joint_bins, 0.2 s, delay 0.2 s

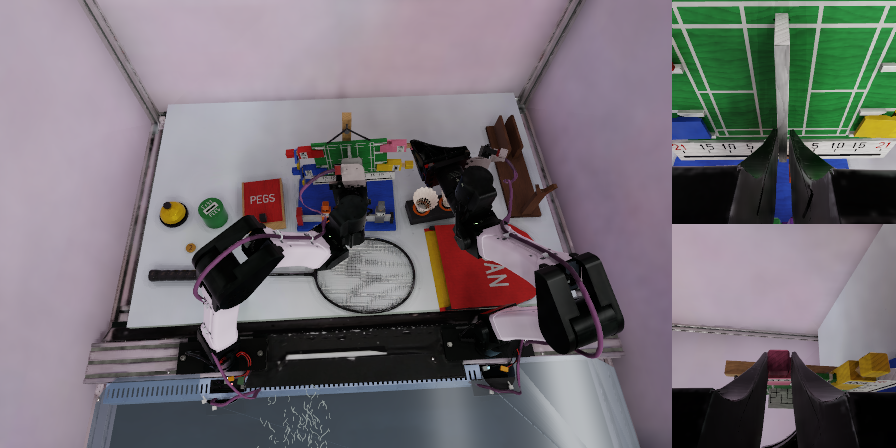R joints 17 76 33 43 3 83, 391 -159 250, 97 24 0, 3 -9 -100, 16. L joints -56 110 55 54 -52 -7, 379 -11 174, 100 -6 0, -6 -99 10, 6. Camera -184 38 978, 47 -1 -88, -4 -100 -2

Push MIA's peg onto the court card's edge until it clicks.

128 127 129 126 128 127 0 128 128 128 128 128 128 0
